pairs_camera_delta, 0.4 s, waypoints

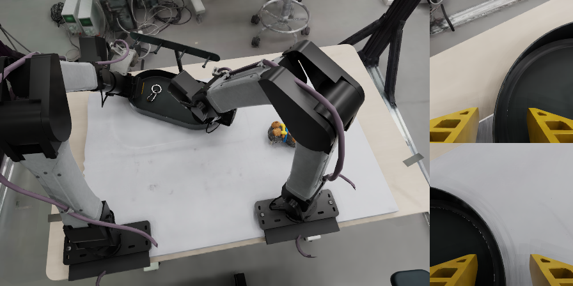R 20 -104 794, 24 -18 95, 93 33 -17, 38. L -255 -179 842, 20 -14 97, 95 27 -15, 36. Camera 696, 0 -45 -89

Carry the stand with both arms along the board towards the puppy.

R: position x=-1 y=-1 z=+1 rotation rx=-0.7 ry=-0.2 rz=-1.0 grip=-14 | L: position x=-1 y=-14 z=-5 rotation rx=+2.0 ry=-0.2 rz=+0.1 grip=-13
